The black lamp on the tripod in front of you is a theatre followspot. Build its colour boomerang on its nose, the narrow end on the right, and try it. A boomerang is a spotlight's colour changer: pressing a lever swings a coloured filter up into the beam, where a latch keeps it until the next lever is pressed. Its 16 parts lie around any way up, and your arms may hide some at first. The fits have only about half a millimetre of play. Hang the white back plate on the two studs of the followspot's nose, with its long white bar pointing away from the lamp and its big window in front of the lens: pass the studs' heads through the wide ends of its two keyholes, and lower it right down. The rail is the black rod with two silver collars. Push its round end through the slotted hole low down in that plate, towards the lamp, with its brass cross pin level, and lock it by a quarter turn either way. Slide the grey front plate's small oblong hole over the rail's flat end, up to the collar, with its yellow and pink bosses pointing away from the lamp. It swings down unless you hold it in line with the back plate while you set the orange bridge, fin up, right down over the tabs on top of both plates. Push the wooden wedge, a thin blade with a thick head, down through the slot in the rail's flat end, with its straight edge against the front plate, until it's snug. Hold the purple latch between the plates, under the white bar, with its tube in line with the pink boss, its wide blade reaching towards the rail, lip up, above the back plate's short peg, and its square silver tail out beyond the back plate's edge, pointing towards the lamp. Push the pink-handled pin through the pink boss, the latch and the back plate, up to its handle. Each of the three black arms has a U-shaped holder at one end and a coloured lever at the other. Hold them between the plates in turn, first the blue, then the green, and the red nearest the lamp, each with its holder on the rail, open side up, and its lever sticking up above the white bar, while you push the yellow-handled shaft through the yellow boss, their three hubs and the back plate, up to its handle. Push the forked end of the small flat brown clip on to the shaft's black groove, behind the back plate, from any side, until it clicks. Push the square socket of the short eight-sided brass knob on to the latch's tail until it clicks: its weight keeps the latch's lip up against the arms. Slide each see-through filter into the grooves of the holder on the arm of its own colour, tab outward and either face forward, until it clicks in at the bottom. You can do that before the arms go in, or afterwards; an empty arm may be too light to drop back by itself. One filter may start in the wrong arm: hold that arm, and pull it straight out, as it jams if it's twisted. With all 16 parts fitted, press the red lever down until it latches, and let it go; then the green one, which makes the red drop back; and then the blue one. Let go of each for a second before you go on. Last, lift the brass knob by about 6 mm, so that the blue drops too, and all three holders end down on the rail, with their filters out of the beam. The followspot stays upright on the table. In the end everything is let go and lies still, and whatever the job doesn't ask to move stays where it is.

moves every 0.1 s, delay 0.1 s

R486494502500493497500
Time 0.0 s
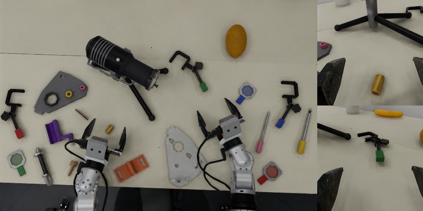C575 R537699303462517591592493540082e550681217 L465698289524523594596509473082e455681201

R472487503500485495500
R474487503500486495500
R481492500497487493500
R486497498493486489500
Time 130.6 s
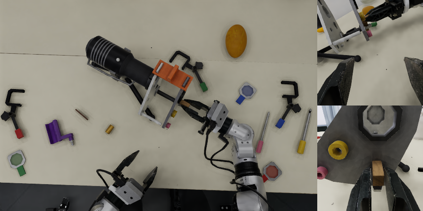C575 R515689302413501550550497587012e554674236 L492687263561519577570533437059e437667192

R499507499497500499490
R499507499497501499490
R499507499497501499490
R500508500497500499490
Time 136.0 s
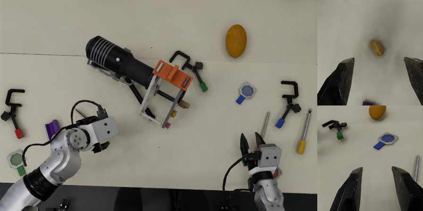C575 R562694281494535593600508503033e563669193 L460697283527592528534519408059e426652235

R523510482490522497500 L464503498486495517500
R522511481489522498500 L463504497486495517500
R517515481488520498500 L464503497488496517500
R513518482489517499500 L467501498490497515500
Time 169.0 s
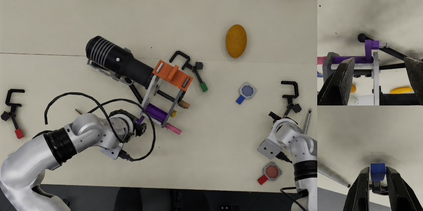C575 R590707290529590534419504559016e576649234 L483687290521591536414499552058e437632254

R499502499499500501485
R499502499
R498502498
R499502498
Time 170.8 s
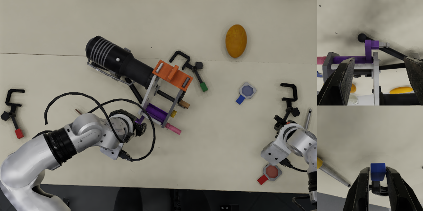C575 R585700286510592537420486558016e579643228 L483687290521591536414499552058e437632254

R472479508511501524490
R473479508511501523490
R472479508511501523490
R473479508511502523490
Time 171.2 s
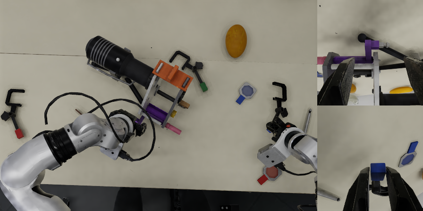C575 R576697286487588545428460557016e580641224 L483687290521591536414499552058e437632254

R473479508510502523490 L510499491497496494500
R473479508510503523490 L521498483493493489500
R473480507510503523490 L521495470488489486471
R473480506509503523490 L514493463484488488471
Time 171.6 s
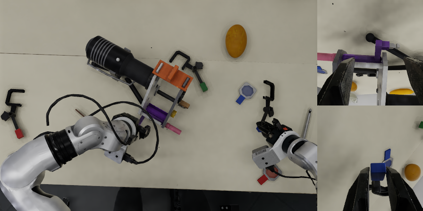C575 R567694286466578552443439555016e581642222 L486686286525591533412507547053e436632254

R475480507509503523490 L510488458483487489482
R475482505508503523490 L511486458483487490500
R483485505507502516490 L508489469488491493500
R483485504506503516490 L516489483492489492500
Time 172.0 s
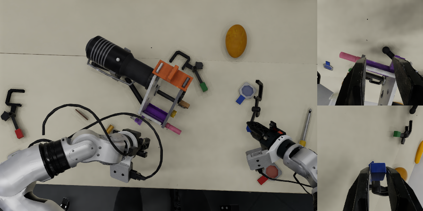C575 R559691286451564559463423552016e581644219 L489682274532592521408524531030e433631251

R480485503506503519490 L524487494496486490500
R476486500505504523490 L532487504497483486500
R476485500506504524490 L534489512498482484500
R476485498505503524490 L534492518498483483500
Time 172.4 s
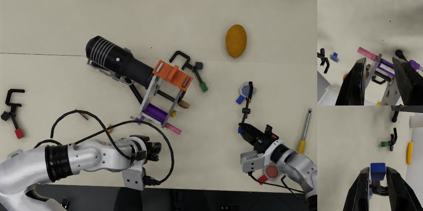C575 R552690285441550563482415550016e581647217 L498678272540589522409537516030e435632252

R476486497505503524490 L534494519497483482500
R477487494504503524490 L533496520496484483500
R477487493503503524490 L532497521495483483500
R478486492502503523490 L531499520494483483500
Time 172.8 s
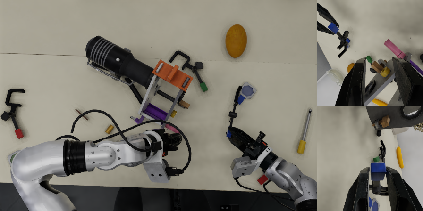C575 R544689282432530567508412547016e579653215 L511676276554580526417556499030e441637257

R478486491502503523490 L530501519493483483500
R481486491501503523490 L530504517492484484500
R485486492501503521490 L527506515492486486500
R490486495501503516490 L520506511494489490500
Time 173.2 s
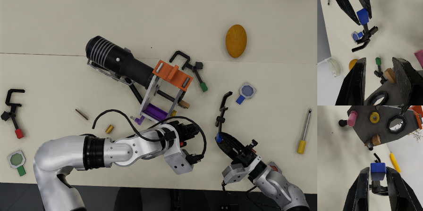C575 R537686279429511570532417546016e577658211 L523677281563572528431569479030e448643261

R495488498501504512490 L515506508495492493500
R498488500501504510490 L513507505495494494500
R500490501501504508490 L512507503495495495500
R500490502501503507490 L510506503496496496500
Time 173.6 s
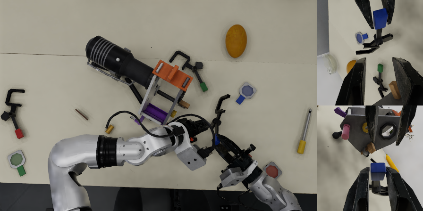C575 R535684277431502572544422544016e576660209 L528679283566569529438572470030e453648262

R500491502502503506490 L509505502497496497500
R501491502502503506490 L507505502497497497500
R501491501501503505490 L507504501498497497500
R501491502501502505490 L507505501498497497500
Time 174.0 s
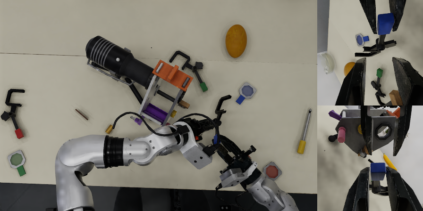C575 R535683277434498575550424543016e575661208 L532681283568568529442573464030e456650262

R501491502501502505490 L507504500498498498500
R501493503502502503490 L504503500
R501494503502502502490 L501501500
R501495502
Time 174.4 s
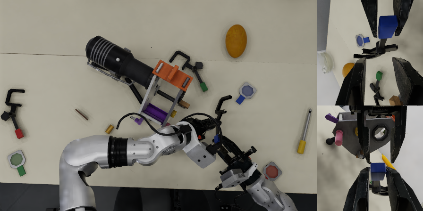C575 R535682277435495576554426542016e575661208 L534682284568567529445573461030e458651262

R500496502
R500496501
R500497501
R500498501
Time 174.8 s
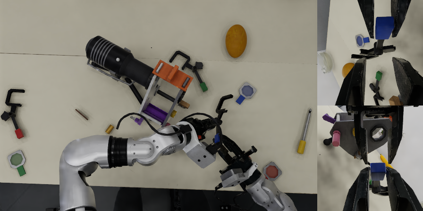C575 R536681277436494576554426540016e575661208 L534682284568567529445573460030e458651262

hold
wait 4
L505505502
L509509504
L510512505
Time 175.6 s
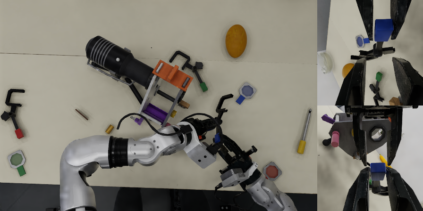C575 R536681277436494576555426540016e575661208 L535683284569567529445574460030e459652262

L507511505
L504507504
L504506504
L504506503
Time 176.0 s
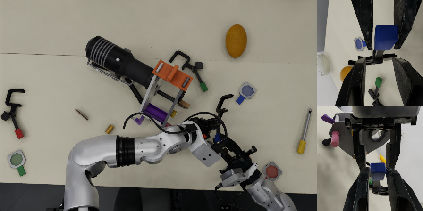C575 R536681277436494576555426540016e575661208 L537686285568567529445573459030e462653262

L505507503
L505507503
L504506503
L502504502
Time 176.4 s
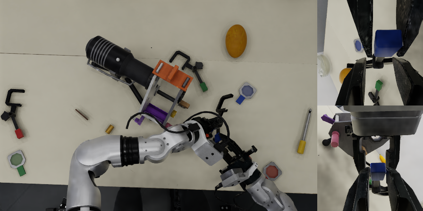C575 R536681277436494576555426540016e575661208 L539688286569567529445573459030e464654262

L501502502
L501501501501501500470
L500501500501501500470
L500500500501501500483
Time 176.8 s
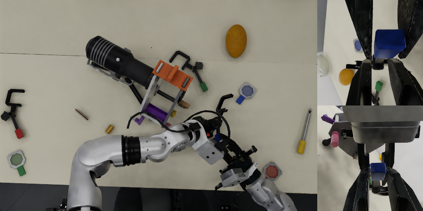C575 R536681277436494576555426540016e575661208 L540688286568567529446573459017e464654262

L500500500501500500493
L500500500501500500493
L500500500500500500493
hold
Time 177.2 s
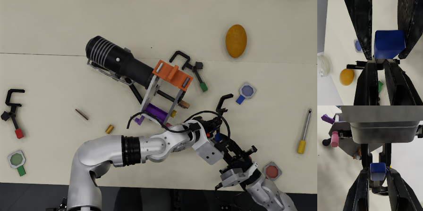C575 R536681277436494576555426540016e575661208 L540688286569567529446574460007e464654262

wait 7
R500500500500500500523
R500500499500500500523
R500500499500499500519
hold
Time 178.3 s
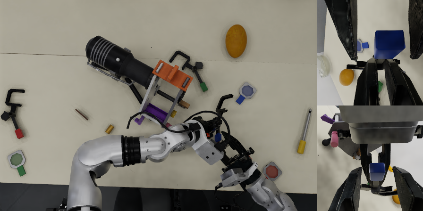C575 R536681277436494576555426540036e575661208 L540688286569567529445574460007e464654262

hold
R501503500
R500502500
hold
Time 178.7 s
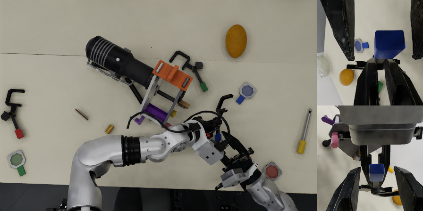C575 R536681277435493576554426540038e575661208 L540688286569567529445574460007e464654262

hold
R506501493
R513502486
R519501480
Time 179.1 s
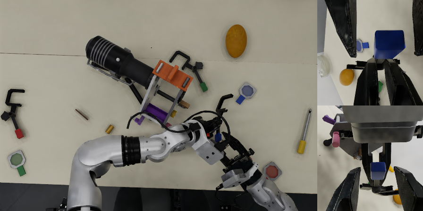C575 R537681276435494576555427541038e575660207 L540688286569567529445574460007e464654262

R520500479
R525501487496506503500 L492494495493500497493
R530502496492513507500 L484488490486500494493
R531502503491516509500 L477479485485503493493
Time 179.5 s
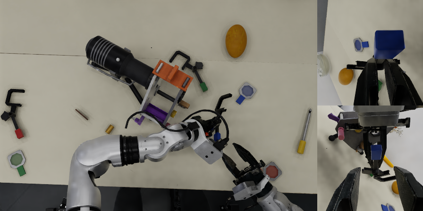C575 R544682270438495578557429541038e576657203 L538688286569567527447573456007e462654262

R527502506492515509500 L478471481488506492493
R523504505492513507500 L479468481490507493493
R523506504491513507500 L480468481493507493493
R523506504491513507500 L479467482495507493493
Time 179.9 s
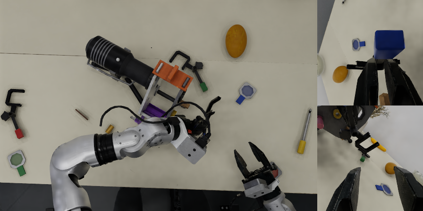C575 R553683271453497588571439536038e577655201 L529679282575565515450569448007e451651260

R522506505491513507500 L477468483497507493493
R523506505491513507500 L476468483499507493493
R523507504491513507500 L475469483500507493493
R524507504492512508500 L475470483501507493493
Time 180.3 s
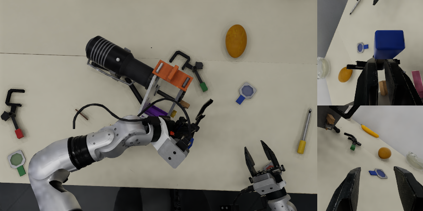C575 R560684273465501594579447530038e577653201 L521670279579560509452571448007e442648257

R524508503492512508500 L473472484501506493493
R525508503492513507500 L471474484502505493493
R526509503491513506500 L469475485502504493493
R525509502491513507500 L467482487501502493493
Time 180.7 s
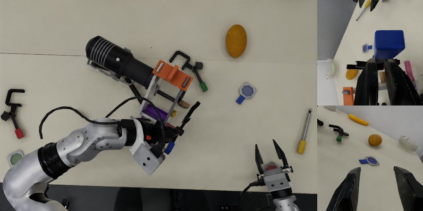C575 R568685274479506598588457522038e578651201 L510660275584554507455575451008e433644249

R525509502491513507500 L464488491499499493493
R524508502492513507500 L464492494498498493493
R524509502492513507500 L468504500496496495493
R525509502492513508500 L471516504493494497493
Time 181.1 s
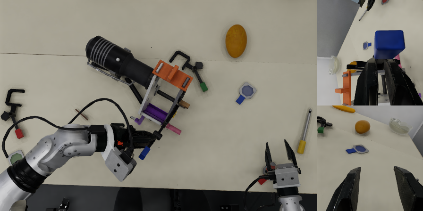C575 R578688275495515599594468510038e579649201 L496657272587549507461577450008e424640238

R525508501492512507500 L473524506491493498493
R528508502491514508500 L482516505494495499493
R532510502490516509500 L491508502497498500493
R533511502489518511500 L497503500
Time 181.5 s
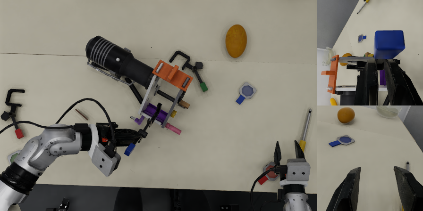C575 R585691275506523597597476499038e579648202 L489662274588547509466574442008e423640234

R532511502488518511500 L497503499
R521506501492512508500 L497503500
R518506501493511507500 L497502500
R517506500493510507500 L498502500
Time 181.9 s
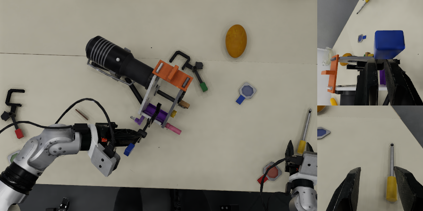C575 R596695275522538590597488481038e580645204 L488663274587548509466574442008e423640233

R518506500492510507500
R515506500494508506500
R512506500495507505500
R510506499496506503500
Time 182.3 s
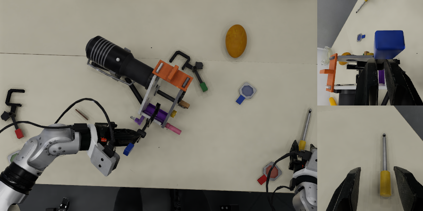C575 R600697275527546585596495472038e581644205 L488663274587548509465573442008e423640233

R509507498496505503500
R509505499497505502500
R510506498496505503500
R508505498497504502500
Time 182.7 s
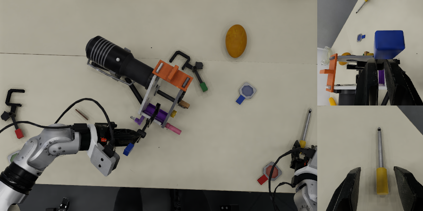C575 R602700275529552581594500466038e581644206 L488663274587548509466573441008e423640233

R507503498498503501500
R505500500
R504499500
R504498501
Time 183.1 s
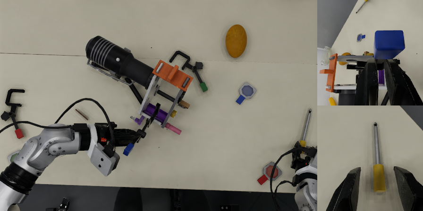C575 R603701274530554578593501463038e581645206 L488663274587548509466573441008e423640233

R503499500
R503498500
R503498501
R502499500
hold
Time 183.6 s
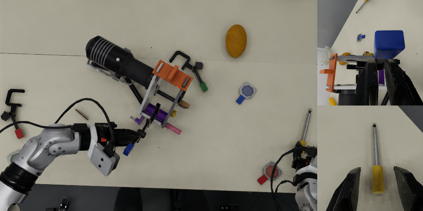C575 R604701274531554578593501463038e581645206 L488663274587548509466573441008e423640233

hold
hold
R500506500
R500511500
R500514500500499500500
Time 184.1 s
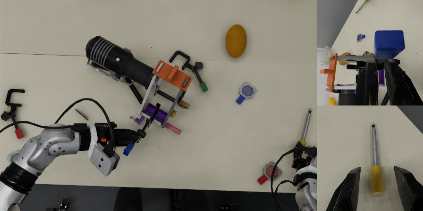C575 R604701274531553579593501462038e580646206 L488663274587548509466573441008e423640233

R500513498
R500509498
R500508499
R499509499
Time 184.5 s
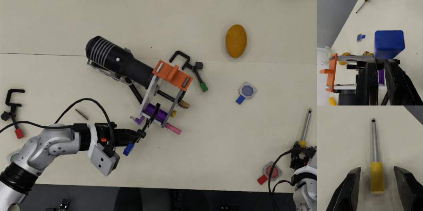C575 R604705274531553579593501463038e580649206 L488663274587548509466573441008e423640233

R499510499
R500510499
R500506500
R500504499
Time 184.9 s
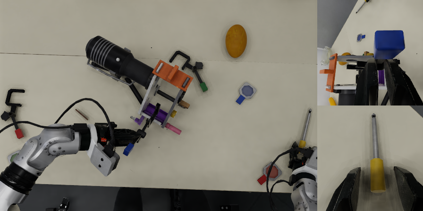C575 R604707274531553579593501463038e579652207 L488663274587548509466573441008e423640233

R499502499499499499462
R499502499499499500463
R498502499499499500476
R499502499499499500486
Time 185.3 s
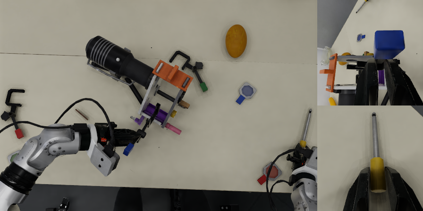C575 R604708274531553579593501463016e579652207 L488663274587548509466573441008e423640233

R499501499499499500486
R499501499499499500486
hold
hold
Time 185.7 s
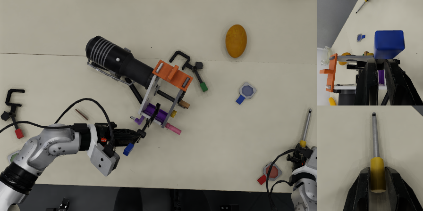C575 R604708274530553579593500464016e579651207 L488663274587548509466573441008e423640233

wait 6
R500491500
R500482500
R489475506501493500490
R478471515505486500490
R469474518506480500490
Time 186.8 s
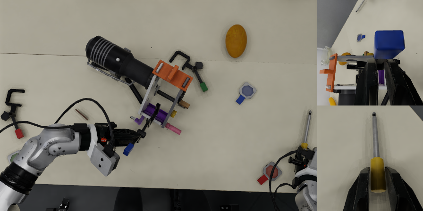C575 R603704273527556578595498469016e580646206 L488663274587548509466573441008e423640233

R465478517505478500490
R462481515505476500490
R462482513505476500490
R461483510505476500490
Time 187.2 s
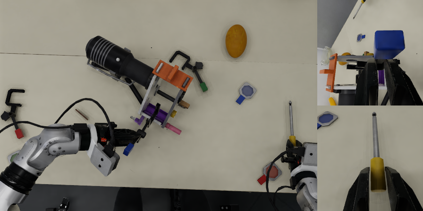C575 R592699277505555584600499494016e581642207 L488663274587548509466573441008e423640233

R461483509505476500490
R460483506505476501490
R460483505505476501490
R459482503505476502490
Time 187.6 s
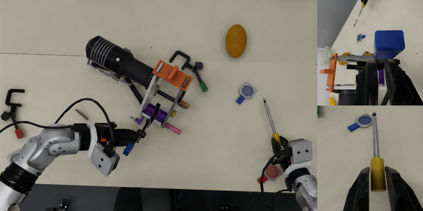C575 R580696278484553583598500519016e581640208 L488663274587548509466573441008e423640233

R459482501505476502490
R459482499505476502490
R459481498505475502490
R459481496504475502490
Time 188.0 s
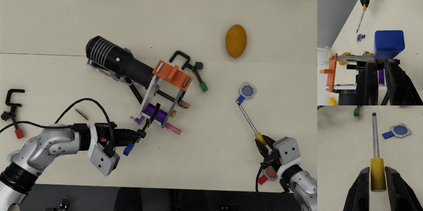C575 R566692278458551575588501548016e582638210 L488663274587548509466573441008e423640233

R460481494504475502490
R462483493504477502490
R466485493503479502490
R473487495503484501490
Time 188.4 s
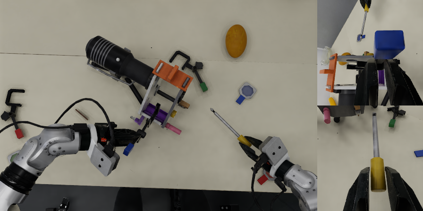C575 R554688276440549563573502568016e582637211 L488663274587548509466573441008e423640233

R477491497502487500490
R480493499502490499490
R482494501502492499490
R485495500502494500490
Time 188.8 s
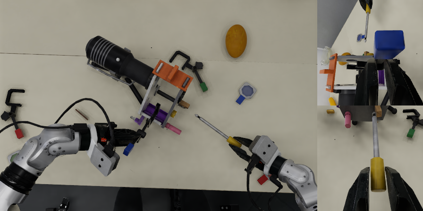C575 R546686274430549552560501580016e582637213 L488663274587548509466573441008e423640233

R486495501502494500490
R487494501502495500490
R487494501502495500490
R487495501502495500490
